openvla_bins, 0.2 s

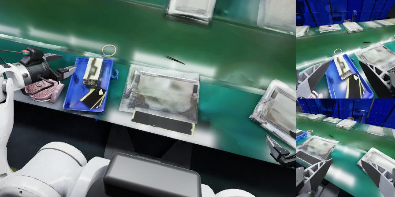R 444 130 523, -11 -54 83, 99 -16 3, 80. L -324 -142 620, 47 -42 78, 82 53 -21, 80. Camera 808, 0 -34 -94

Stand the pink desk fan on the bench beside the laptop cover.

128 128 128 128 128 128 255 125 131 131 127 124 128 127
